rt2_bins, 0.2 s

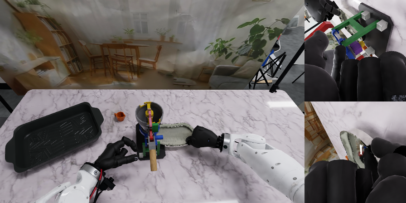R 484 -200 27, 33 18 -93, -40 -87 -31, 2, tips -8 -141 181, 5 -150 183, -24 -135 99, -2 -129 88, 10 -129 84. L 368 47 135, 10 -99 -2, 93 10 -36, 20, tips -12 142 196, 0 163 186, -23 135 90, -9 132 79, 7 126 76. Camera 96 -11 705, 68 0 -73, 0 -100 1

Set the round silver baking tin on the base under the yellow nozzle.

0 128 132 127 128 128 128 255 128 128 128 128 128 128 128 128 128 128 128 128 128 128 128 128 128 128 128 128 128 191 128 128 128 128 128 128 128 128 128 128 128 128 128 128 128
